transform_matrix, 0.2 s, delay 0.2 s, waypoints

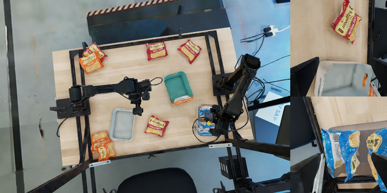R -232 -302 154, -23 24 -94, 91 -28 -30, 77. L -84 85 154, -55 -17 -82, -84 6 55, 79. Camera -209 74 1448, 15 -2 -99, -15 -99 0
right matrix: 0.334 0.913 -0.234 -0.232 0.929 -0.277 0.244 -0.302 0.158 -0.299 -0.941 0.154; gripper: 0.077
left matrix: 0.046 -0.836 -0.547 -0.084 -0.983 0.059 -0.172 0.085 0.176 0.545 -0.819 0.154; gripper: 0.079

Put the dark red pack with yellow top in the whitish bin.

right matrix: 0.336 0.911 -0.237 -0.231 0.929 -0.281 0.240 -0.302 0.152 -0.301 -0.941 0.164; gripper: 0.080
left matrix: 0.044 -0.835 -0.548 -0.089 -0.984 0.060 -0.170 0.077 0.174 0.546 -0.819 0.152; gripper: 0.080
